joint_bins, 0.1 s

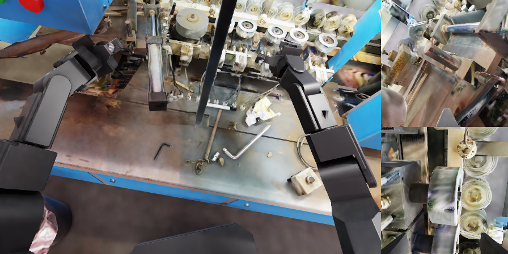R joints -58 30 34 -53 40 21 21, 742 -388 262, 95 -23 -20, 19 -6 98, 57. L joints 74 -29 -61 53 16 -25 -7, 736 187 322, 84 -47 -26, -48 -45 -75, 0. Camera 230 88 766, 42 -16 -89, -18 -98 9

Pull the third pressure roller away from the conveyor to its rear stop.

124 125 130 138 130 124 123 147 125 123 129 137 129 129 124 0
